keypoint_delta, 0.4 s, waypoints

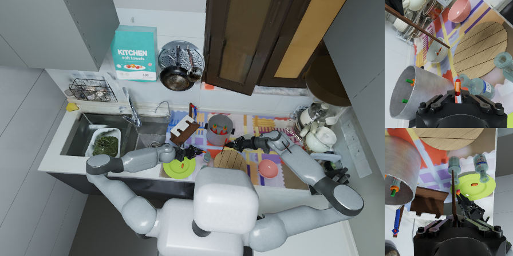R 220 1072 543, -72 64 26, -34 0 -94, 7. L 87 1209 565, 76 57 32, -24 70 -67, 12. Camera 1349, 2 85 52, 100 -2 0

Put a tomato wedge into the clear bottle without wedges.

R500500499498500495502500509 L515496495504486517502500493
